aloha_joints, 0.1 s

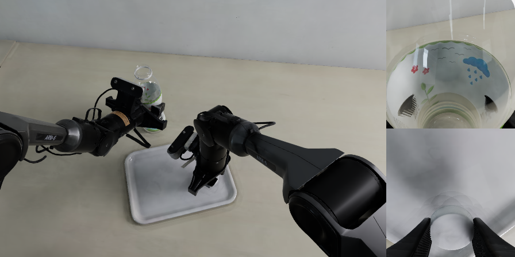R joints 42 122 -82 0 57 -22, 294 -40 38, 0 -1 -100, 89 -45 0, 39. L joints -19 114 -48 1 -32 -1, 455 136 97, 83 -30 -47, -34 -94 -1, 60. Camera -8 -33 702, 55 7 -83, 12 -99 0
[-0.326, 1.988, -0.837, 0.019, -0.550, -0.026, 0.61, 0.731, 2.121, -1.428, -0.001, 1.001, -0.376, 0.39]

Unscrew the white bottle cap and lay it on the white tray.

[-0.322, 1.995, -0.842, 0.018, -0.537, -0.028, 0.21, 0.729, 2.137, -1.416, 0.011, 0.992, -0.375, 0.00]
